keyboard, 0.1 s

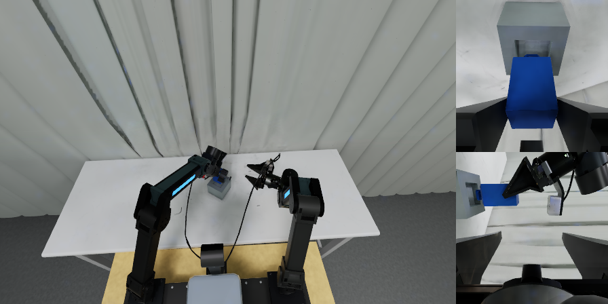R 93 789 533, -90 1 44, 0 -100 3, 83. L -48 839 556, 25 87 42, -86 0 50, 46. Camera 1002, 0 77 64, 100 0 0

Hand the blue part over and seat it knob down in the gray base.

L> a1 f4 x13
